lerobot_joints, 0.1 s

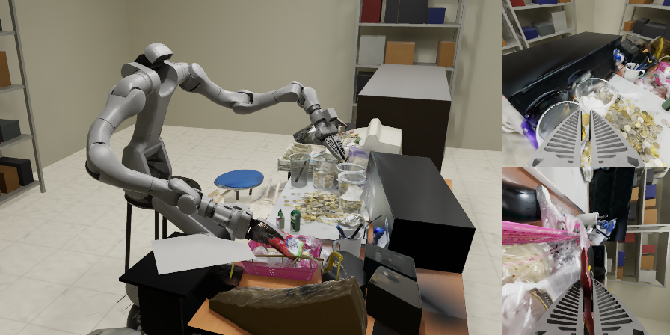R joints -77 -61 -29 -107 -31 -26 -6, 634 -337 81, 95 5 -29, 29 3 96, 14. L joints 31 42 19 -84 -17 53 -48, 730 241 198, 60 -48 -64, -63 -78 -1, 13. Camera 1020 -1665 840, -33 88 -34, 94 35 0
{"right_j1.pos": -77.0, "right_j2.pos": -61.4, "right_j3.pos": -28.6, "right_j4.pos": -107.4, "right_j5.pos": -30.8, "right_j6.pos": -26.1, "right_j7.pos": -6.1, "right_grip.pos": 12, "left_j1.pos": 30.9, "left_j2.pos": 42.1, "left_j3.pos": 19.0, "left_j4.pos": -83.6, "left_j5.pos": -17.0, "left_j6.pos": 53.0, "left_j7.pos": -48.5, "left_grip.pos": 11}

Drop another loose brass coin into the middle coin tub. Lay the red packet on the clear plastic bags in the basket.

{"right_j1.pos": -76.4, "right_j2.pos": -60.7, "right_j3.pos": -29.2, "right_j4.pos": -106.3, "right_j5.pos": -31.0, "right_j6.pos": -25.3, "right_j7.pos": -6.3, "right_grip.pos": 0, "left_j1.pos": 31.7, "left_j2.pos": 38.4, "left_j3.pos": 17.6, "left_j4.pos": -76.1, "left_j5.pos": -16.1, "left_j6.pos": 48.0, "left_j7.pos": -43.6, "left_grip.pos": 0}
